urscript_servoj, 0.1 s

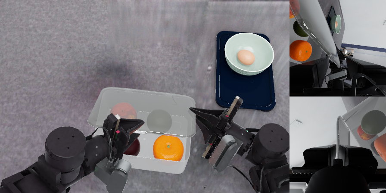R joints 11 109 30 81 -42 -56, 373 -104 139, 57 82 1, -46 33 -82, 6. L joints -40 75 38 19 7 92, 298 24 205, 62 -72 -32, 22 -23 95, 37. Camera 0 -2 858, 50 1 -87, 2 -100 -1
servoj([0.1989, 1.9010, 0.5174, 1.4094, -0.7334, -0.9729]) # right
rq_move(237) # right
servoj([-0.6919, 1.3003, 0.6597, 0.3274, 0.1269, 1.6124]) # left
rq_move(148) # left

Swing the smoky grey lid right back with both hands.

servoj([0.1989, 1.9020, 0.5160, 1.4129, -0.7328, -0.9736]) # right
rq_move(251) # right
servoj([-0.5020, 1.1713, 0.5191, 0.3559, 0.4103, 1.5570]) # left
rq_move(150) # left
